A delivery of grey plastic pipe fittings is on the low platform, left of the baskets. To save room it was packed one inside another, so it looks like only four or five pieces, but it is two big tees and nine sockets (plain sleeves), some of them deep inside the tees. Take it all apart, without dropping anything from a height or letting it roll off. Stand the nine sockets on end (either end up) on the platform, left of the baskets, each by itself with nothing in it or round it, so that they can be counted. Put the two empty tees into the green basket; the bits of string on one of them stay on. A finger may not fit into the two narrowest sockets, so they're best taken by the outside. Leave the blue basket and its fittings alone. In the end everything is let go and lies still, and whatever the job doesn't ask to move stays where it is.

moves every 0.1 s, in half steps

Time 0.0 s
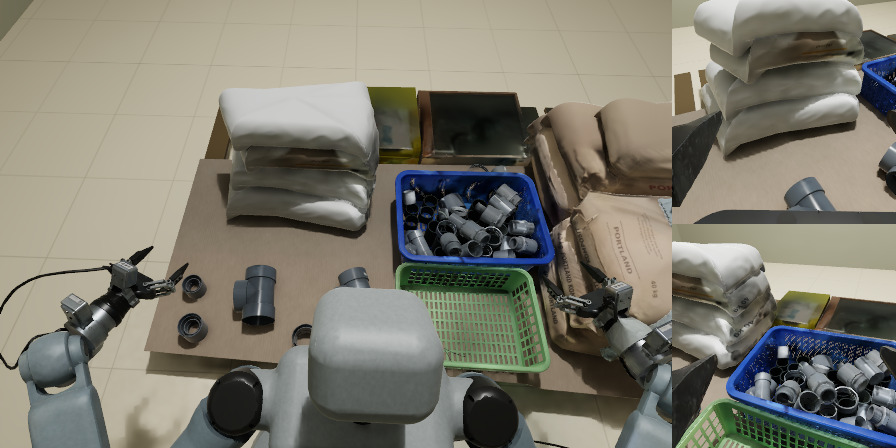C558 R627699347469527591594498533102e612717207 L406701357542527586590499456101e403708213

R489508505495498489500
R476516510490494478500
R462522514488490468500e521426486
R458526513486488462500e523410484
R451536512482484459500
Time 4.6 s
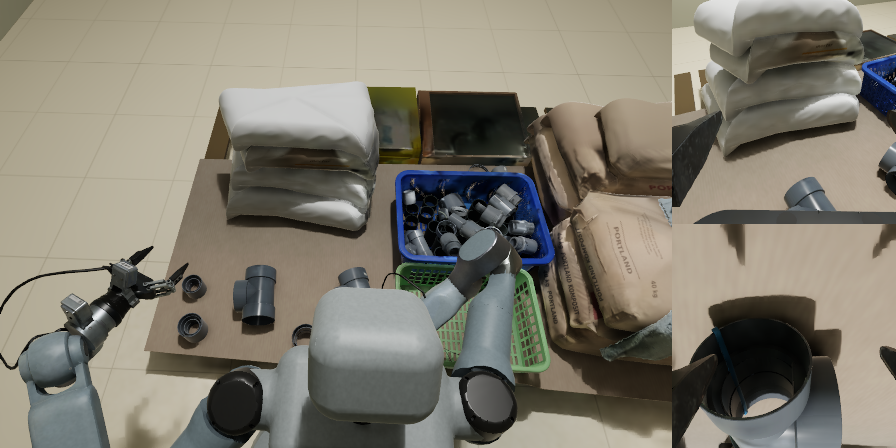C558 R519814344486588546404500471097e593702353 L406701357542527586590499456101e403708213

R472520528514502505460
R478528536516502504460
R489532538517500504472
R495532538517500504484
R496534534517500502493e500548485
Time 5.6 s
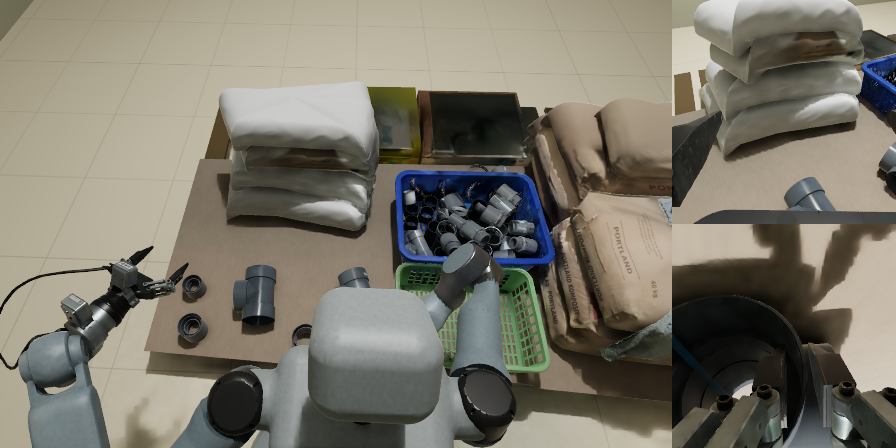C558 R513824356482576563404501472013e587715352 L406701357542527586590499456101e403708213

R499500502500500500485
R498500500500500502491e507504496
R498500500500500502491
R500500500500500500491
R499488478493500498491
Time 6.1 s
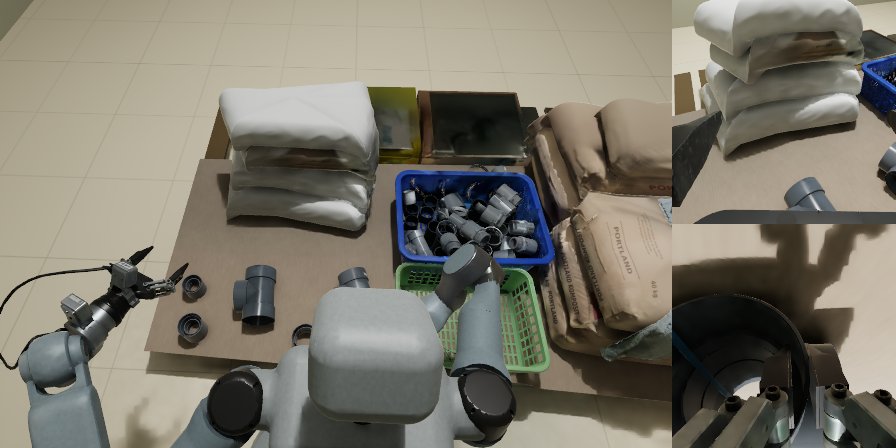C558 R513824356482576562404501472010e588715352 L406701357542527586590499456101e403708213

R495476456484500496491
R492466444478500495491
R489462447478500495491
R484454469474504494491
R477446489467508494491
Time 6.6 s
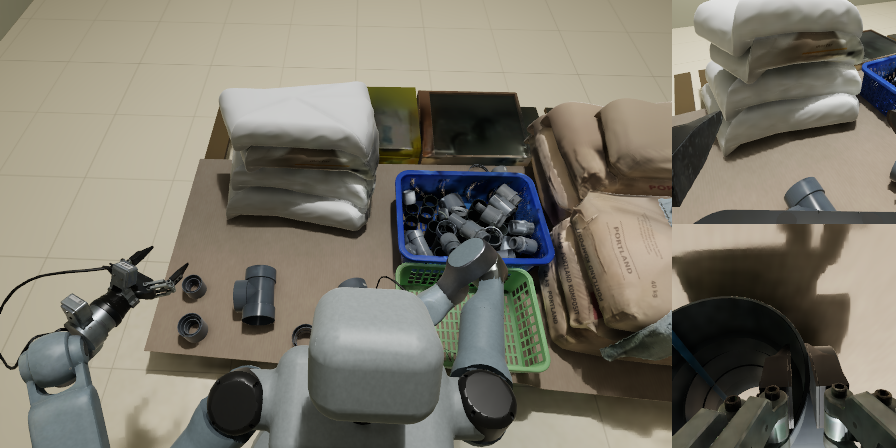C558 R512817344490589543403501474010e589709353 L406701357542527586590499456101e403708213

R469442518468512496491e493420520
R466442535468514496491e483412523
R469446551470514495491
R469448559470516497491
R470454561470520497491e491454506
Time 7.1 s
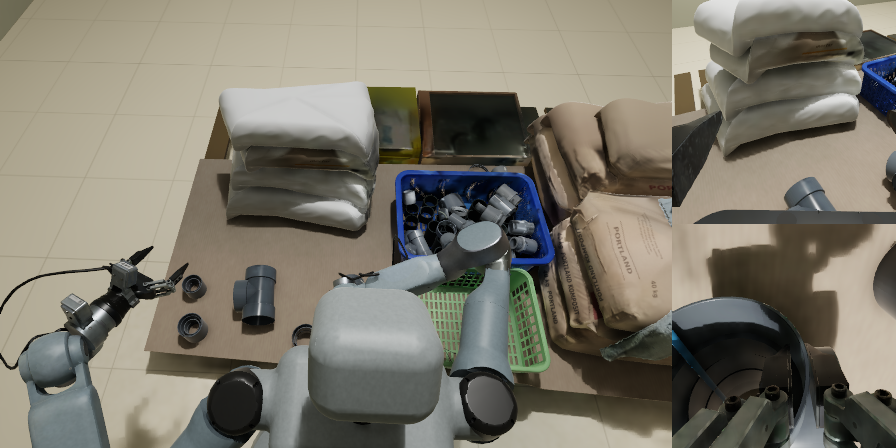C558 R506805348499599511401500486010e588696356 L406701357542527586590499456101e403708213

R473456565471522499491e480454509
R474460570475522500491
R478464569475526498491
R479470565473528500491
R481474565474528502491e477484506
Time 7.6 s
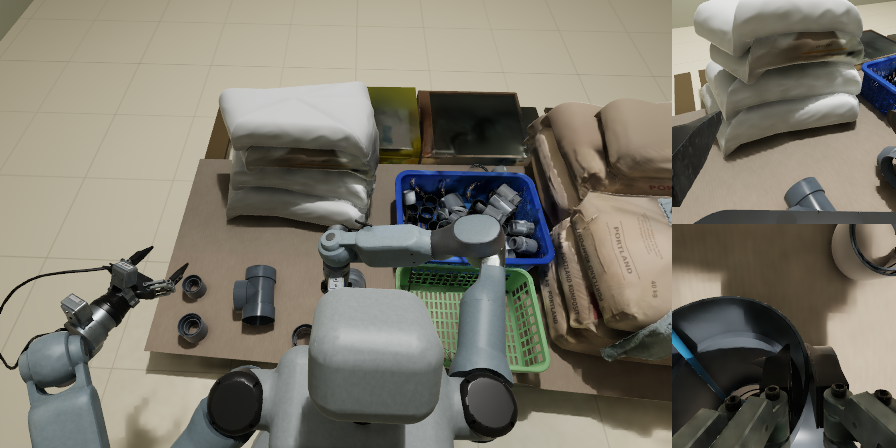C558 R500797361498599483400499507010e584691357 L406701357542527586590499456101e403708213

R489480563476532504491e479480505
R494482565480532503491
R501486564482534502491
R500488556481534505491
R504490550483536506491e500496500
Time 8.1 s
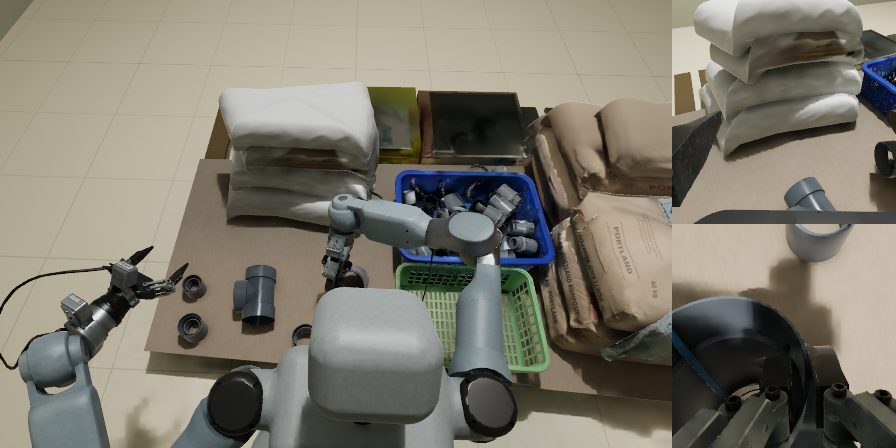C558 R498792373486593466407499536010e582692358 L406701357542527586590499456101e403708213

R509492551483538506491e504490499
R519492551485536506491
R521494550485536508491
R523494544486536510491
R525496541486536510491e529500493
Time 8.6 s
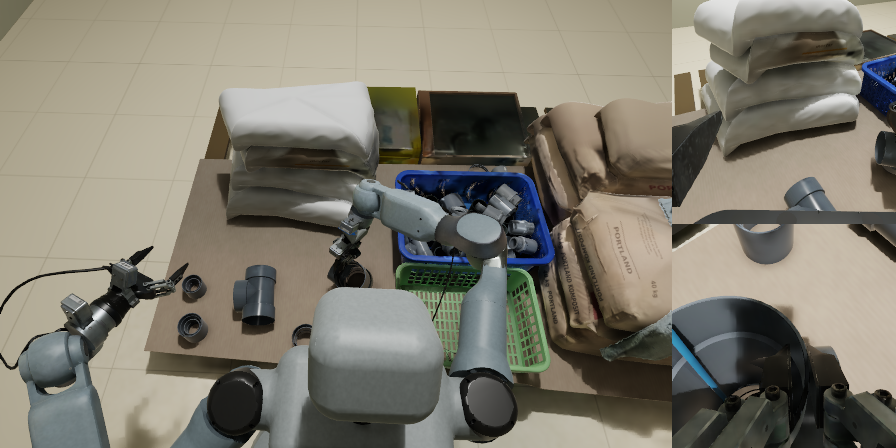C558 R500790384466585461423499564010e587693357 L406701357542527586590499456101e403708213

R530496536486536512491e533496492
R536498536488534511491
R539500532488534511491
R537500526489536513491
R540502521489536515491e560500475
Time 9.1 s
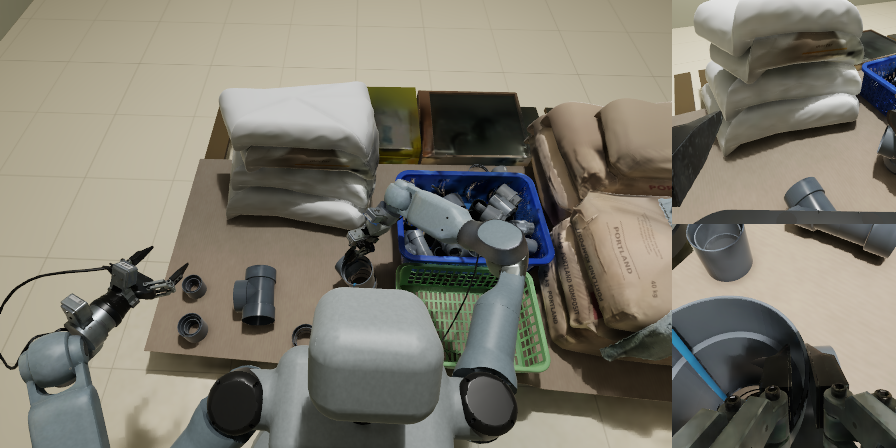C558 R507789391446577465444499583010e597695353 L406701357542527586590499456101e403708213

R541502515489534515491e559496473
R541502508493530512491
R539500507493528514491
R526500498495522512491
R517500496496516509491e529490483
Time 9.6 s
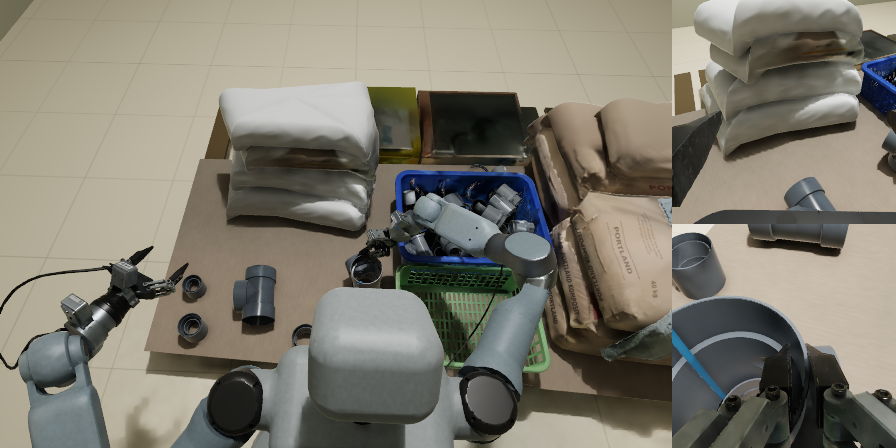C558 R516790394428566478471499596010e612696345 L406701357542527586590499456101e403708213

R505476495497506505491e515472494
R505462497
R500438502
R500428500
R498420500
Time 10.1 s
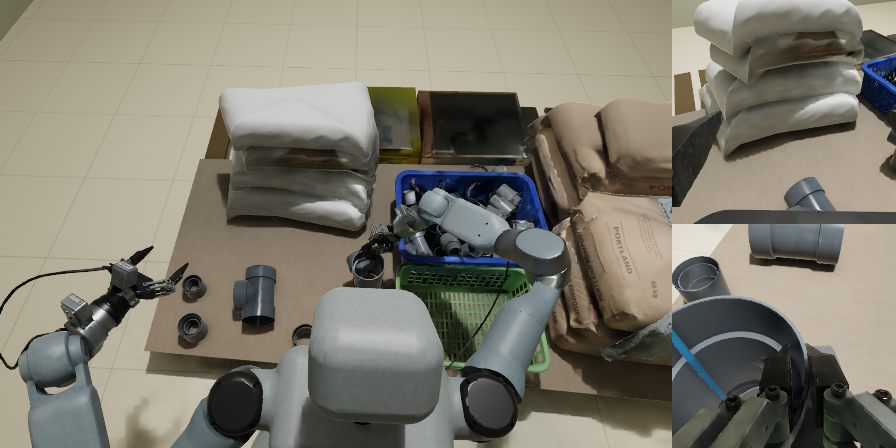C558 R518781394428566479472501596010e615689343 L406701357542527586590499456101e403708213

R496420501
R498450500
R498478500
R501496496
R501496498
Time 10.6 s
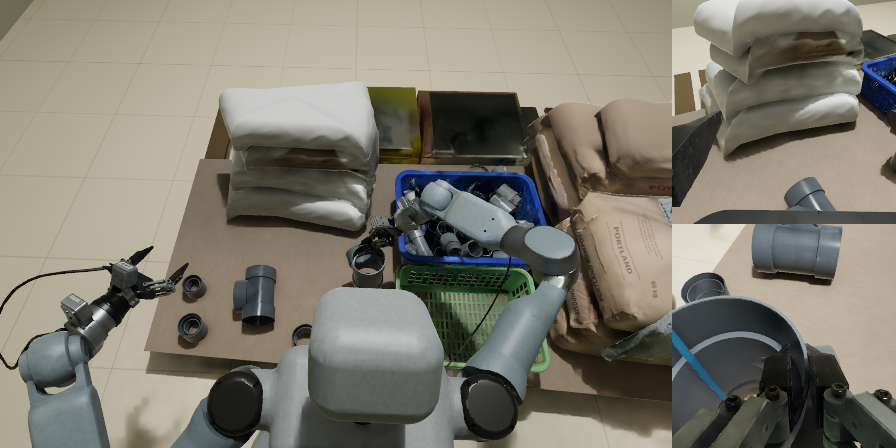C558 R517771394428566479472500596010e617684342 L406701357542527586590499456101e403708213

hold
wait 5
R504476499502504501491
R510452500502506501491
R526420498502512501491
R538404495500516502491
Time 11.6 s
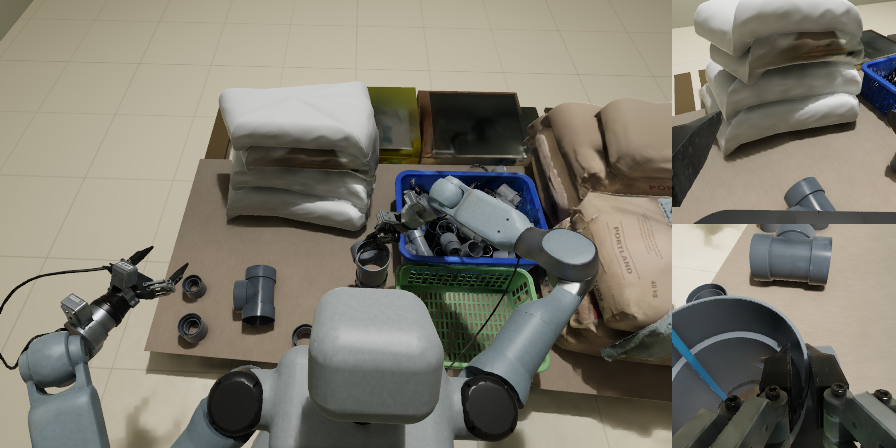C558 R522760393426565484479500598010e624679335 L406701357542527586590499456101e403708213

R560404493500524502491
R571414488502530501491
R589432484502536501491
R594446479500538502491
R601466477500540500491
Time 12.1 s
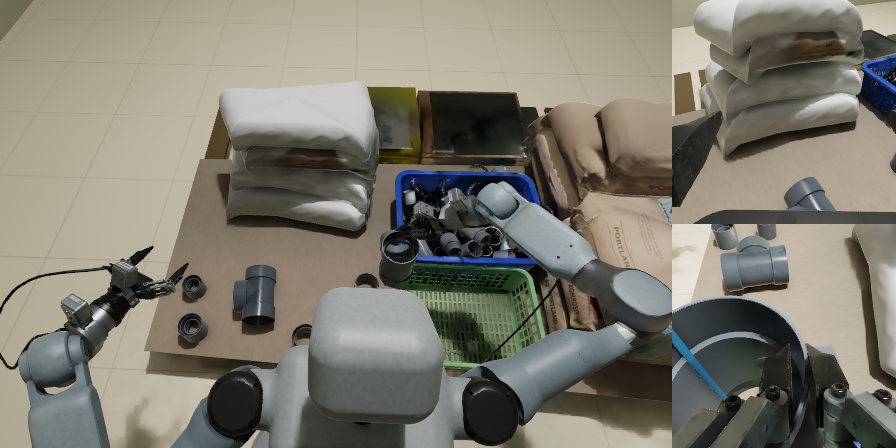C558 R544742391424565508510499599010e642675308 L406701357542527586590499456101e403708213

R603476474502542501491
R607490473502542501491
R606496471500542502491
R606498471500542502491
R606498471502542501491
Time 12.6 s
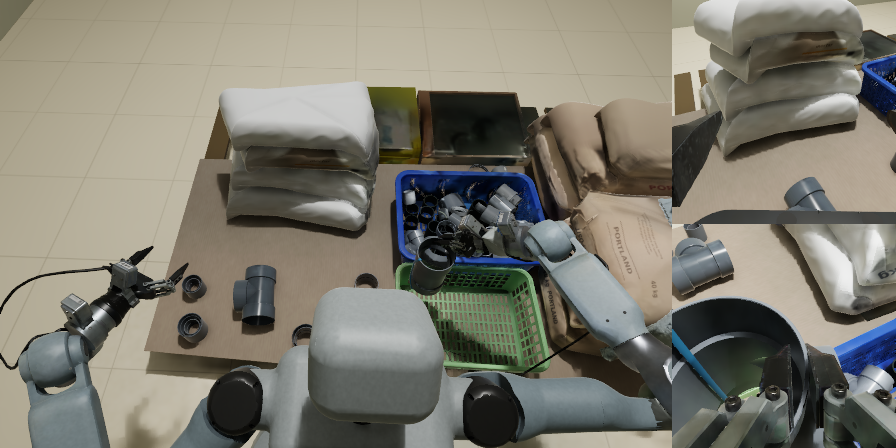C558 R572740385433564537548499588010e651686272 L406701357542527586590499456101e403708213

R607498473502544500491
R607496473502544500491
R606496469504542501491
R608496469504544501491
R607498467502544500491e460522399
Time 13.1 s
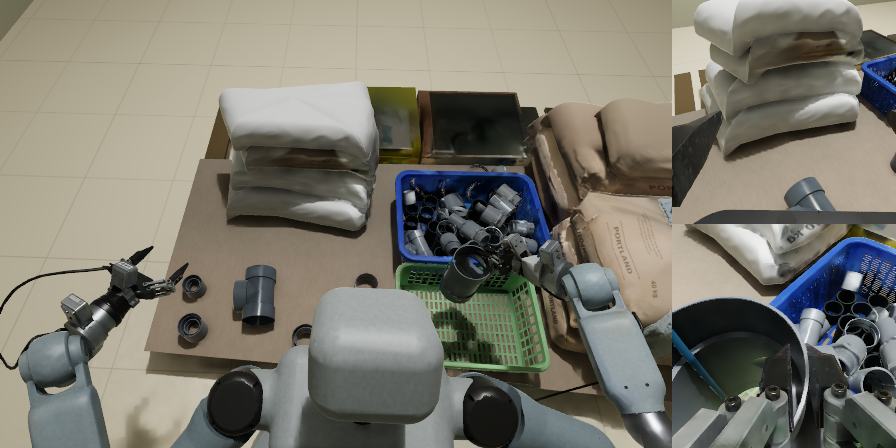C558 R601740378453563562579499562010e644699241 L406701357542527586590499456101e403708213

R607498465502542500491e459506409
R608504463500544500491
R610508460500546500491
R585540468502536500491e462486437
R566572475502528500491e474468455
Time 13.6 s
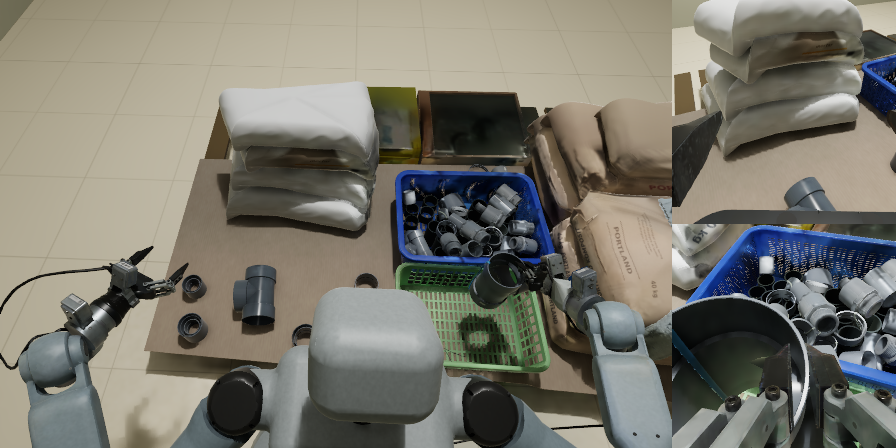C558 R626744370478561576596498529010e635701223 L406701357542527586590499456101e403708213

R532610480496514499491
R509622487
R499626494
R500628494
R499618494
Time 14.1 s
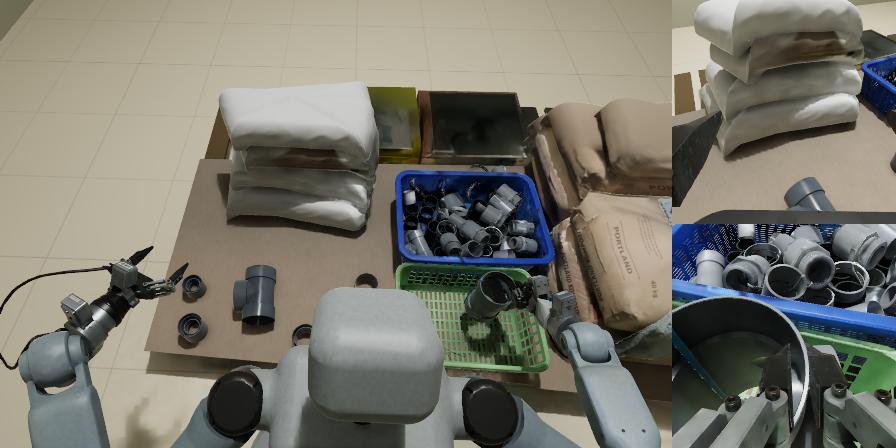C558 R629772368481562576597498526010e636698224 L406701357542527586590499456101e403708213

R499606496
R501582496
R501562496
R501542498
R500532500
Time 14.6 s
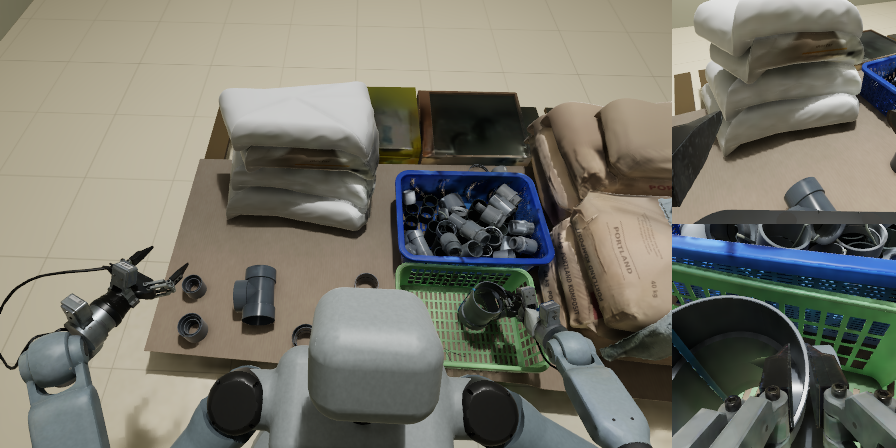C558 R628788368481562576597498526010e640698231 L406701357542527586590499456101e403708213

R502526500
R500524500
R500514500500500500531
R500506500500500500531
R500502500500500498526
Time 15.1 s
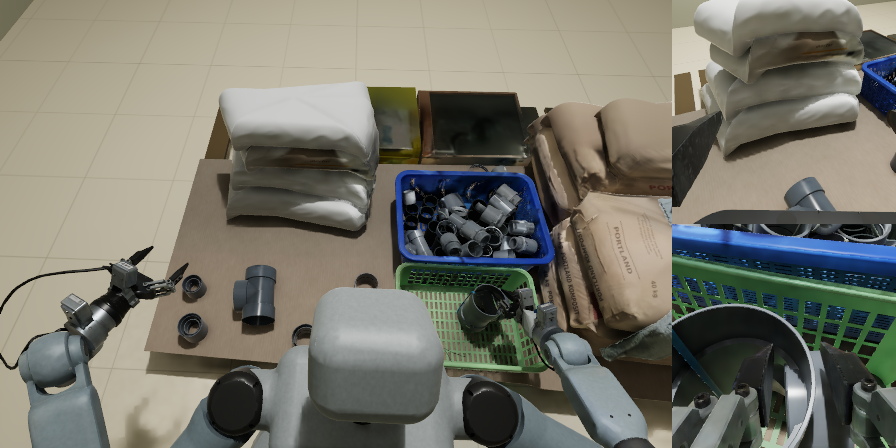C558 R629791368481562576597498525035e641699233 L406701357542527586590499456101e403708213

R500504498500500498509
R500504498
R499504496
R501504498
Re503492505
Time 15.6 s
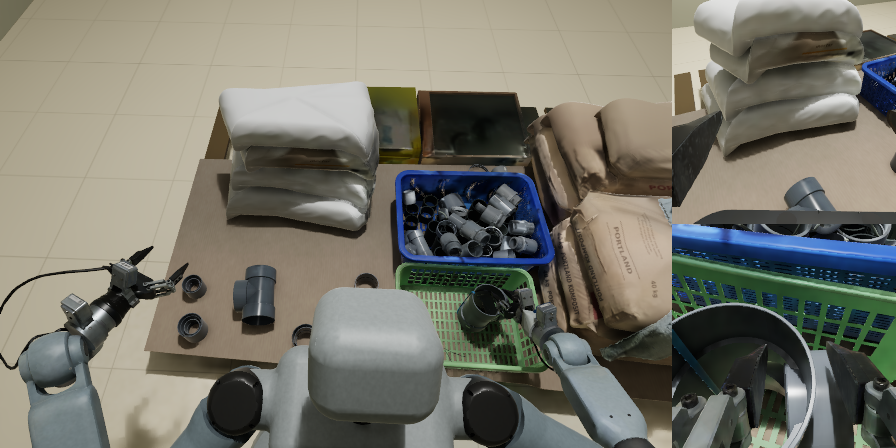C558 R628791368481562576597498526040e641698233 L406701357542527586590499456101e403708213

hold
hold
hold
hold
R502480491 L503514505495502512500
R504462483 L508528508489506521500
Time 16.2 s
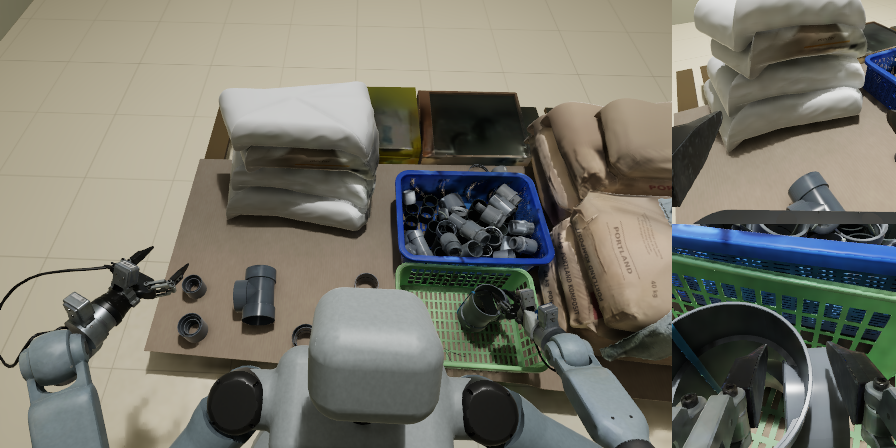C558 R629789367482562576597498525040e640697230 L406704358542532585589503455101e402706214

R510432473501500498540 L517542512485510533500e471428507
R515412467505500495540 L518552514483512537500e468414512
R522398474508504490540 L522564513480518542500
R527396477509508487533 L524566513480522544500
R528392479513506484521 L527568510482526542500
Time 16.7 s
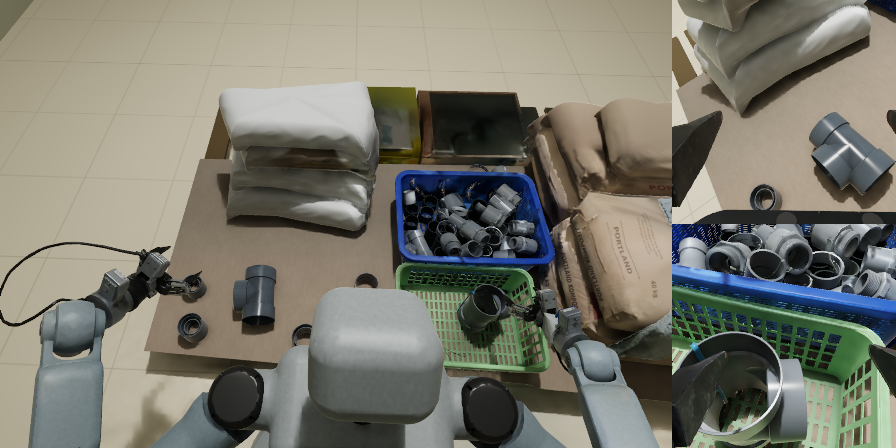C558 R635767360489560580597490521095e629696215 L409718361536558573577525441101e393691220

R528396479511506485511 L527570510484528541500
R528398479511508485500 L527576508487532538500
R528398479511506485500 L532580504488536536500
R522414482509504487500 L531586500490538533500
R521428486507504488500 L534590498493542531500e469514549
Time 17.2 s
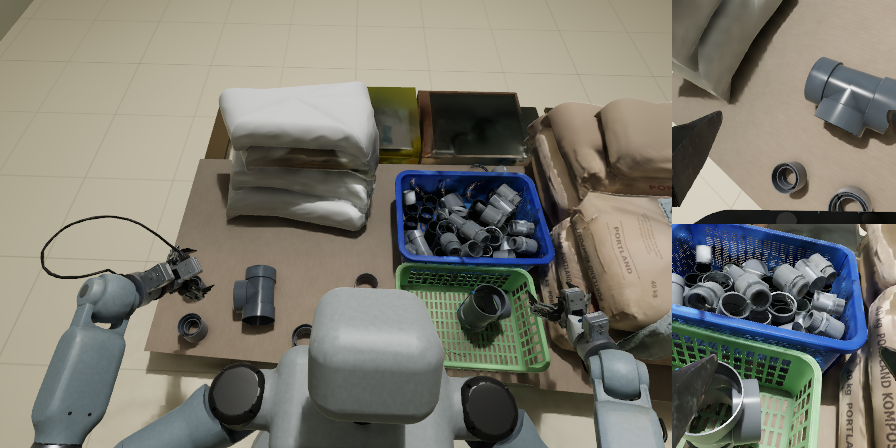C558 R643744354501553585596476513102e618694204 L414738363532577556543540419101e384683231

R512450489504504493500 L533594492500544525500e480528534
R506464492503502495500 L535592491507546521500
R501484496 L533596484512546516500
R500496498 L535596477516546513500
L528596470521540509500e507520486
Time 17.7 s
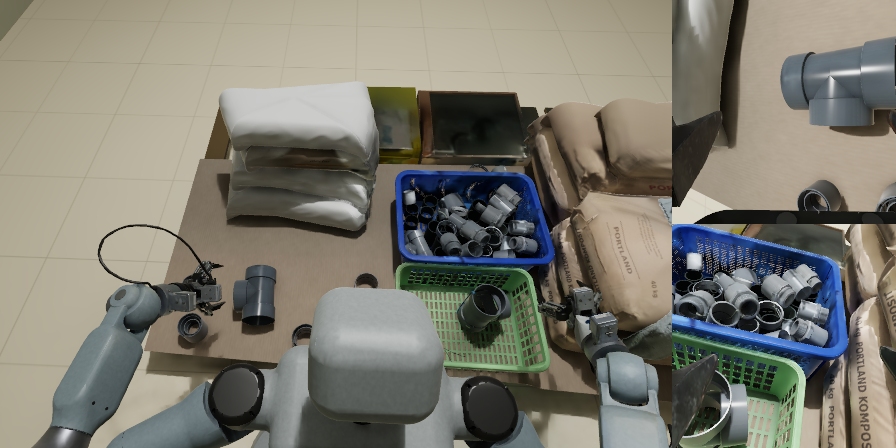C558 R645738353504551586596473511102e615694202 L421761360539577551499556417101e382685235

L527594468526540506500e512528481
L527586468531534500500
L525584467535532500500
L521580462536528497500
L519578462538524495500
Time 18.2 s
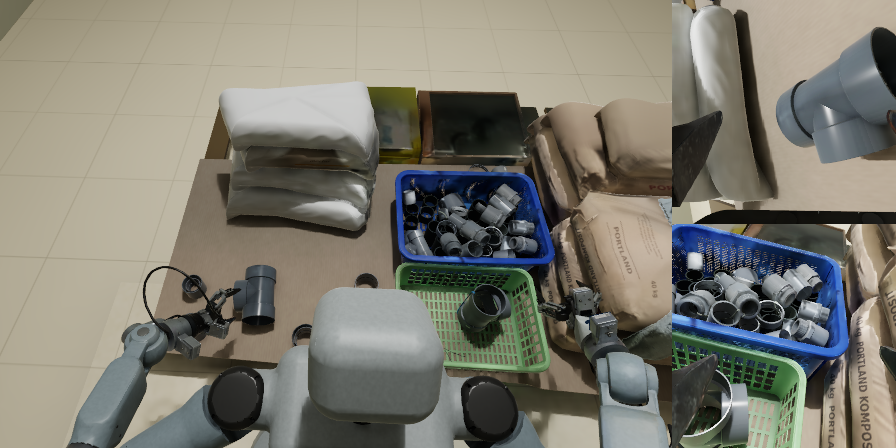C558 R645738353504551586596473511102e615694202 L428781354555559559473579445101e385693231

L517574463542518494500
L518570465544516493500e500542508
L516566465544514493500e488534528
L513568460542514496500
L513564468536506495500
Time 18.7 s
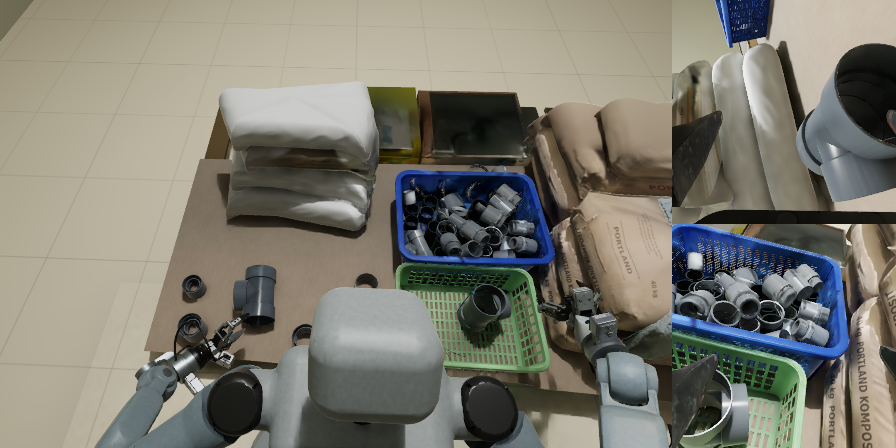C558 R645738353504551586596473511102e615694202 L432796346566530569472595487101e386706232

L514554482534504496500
L519534501520502497500
L518524516506500499500
L512506516
L503504505
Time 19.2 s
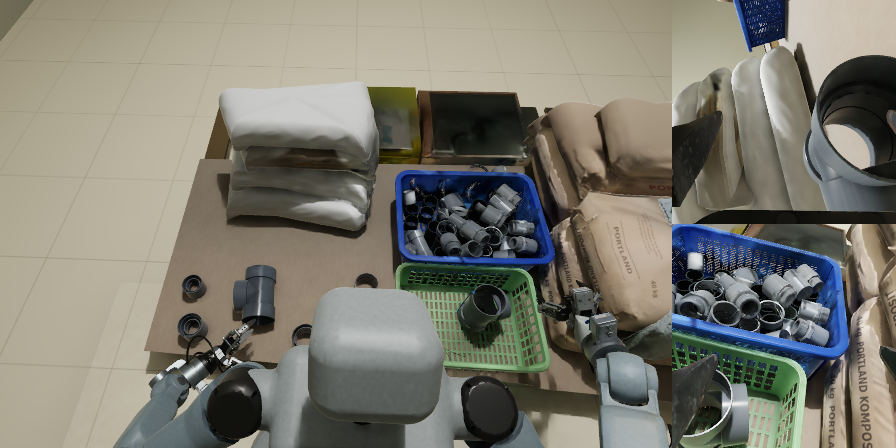C558 R644738353504551586596473511102e615694202 L436801347568519571473596499101e390718234

hold
hold
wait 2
L506506517500490500460
L511510534502482501460
L517506543506480499460
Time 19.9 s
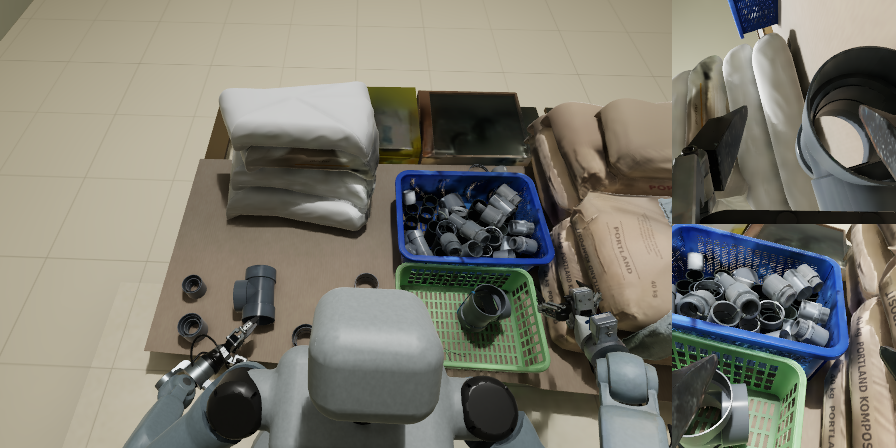C558 R644738353504551586596473511102e615694202 L437804351561520576472596497067e393722232

L516506548506478499472
L516508546506478499484
L516506541508480498492
L511504534508486498500
L510504524506490499500
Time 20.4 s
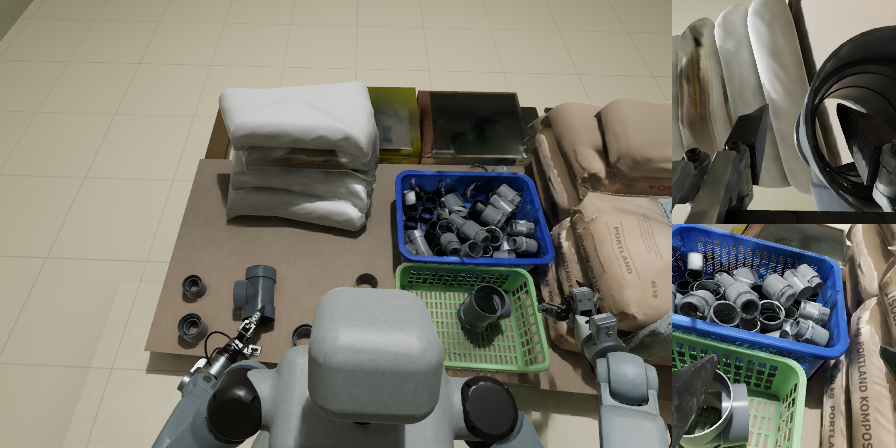C558 R644738353504551586596473511102e615694202 L440806361548515586473596498045e401732229

L501504514502494500460
L503502503500498500460
L498500500500500500466
L500498500500500500486
L500498500502500500495
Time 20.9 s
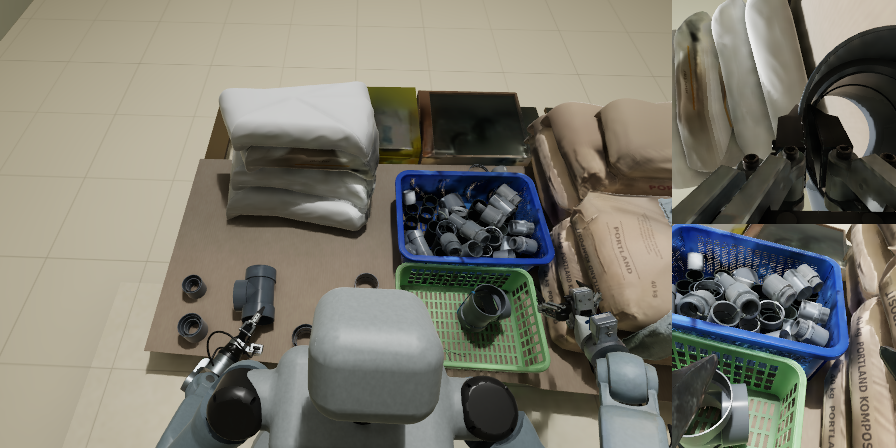C558 R644738353504551586596473511102e615694202 L440807361547515587473596498005e402734229

L500498502502500500495
L500498502500500500495
L499480513489500499495
L500464523477500498495
L504454532471496499495
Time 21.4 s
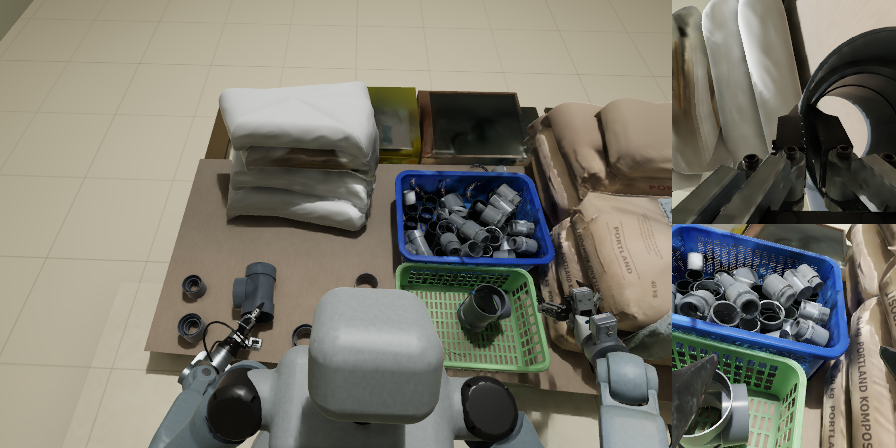C558 R644738353504551586596473511102e615694202 L440803365546524586475596486005e400730229

L510450539469492500495
L517452543470486497495e481478507
L520454547470482497495e487496514
L523456550472480495495
L519458553472478495495
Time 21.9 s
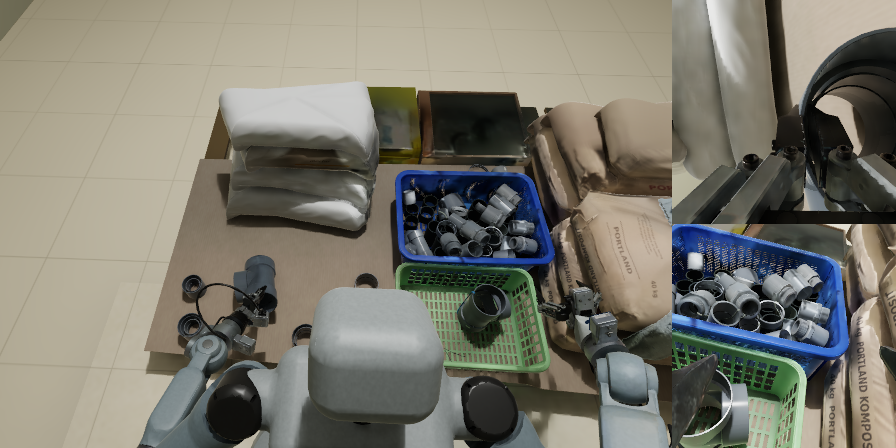C558 R644738353504551586596473511102e615694202 L443794375533548581483588455006e396728233

L514460556473478492495
L511462559475478490495
L503464563474480488495
L500466564472482488495
L490468566472484486495
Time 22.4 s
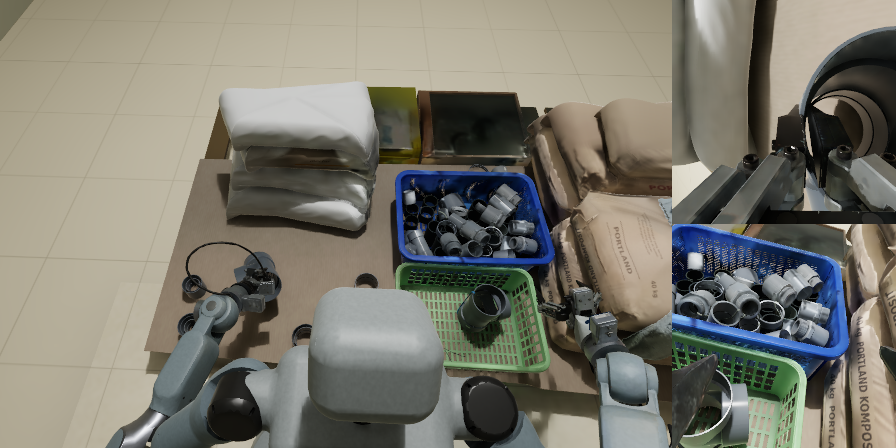C558 R644738353504551586596473511102e615694202 L443788388524567570502572430005e393738252

L482470568473484484495
L470476571473484484495
L466480570471486484495
L460486570471488483495e487492614
L457490568470490481495
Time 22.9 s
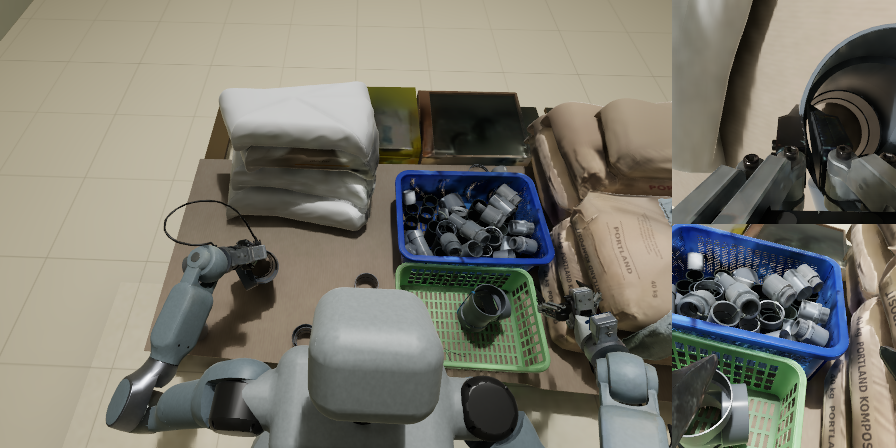C558 R644738353504551586596473511102e615694202 L438784402529580552521548415005e390740280

L455498567468492481495
L454502565468494481495
L454508565468496479495
L458512562467496477495e510458613
L461514557470496479495e510450607
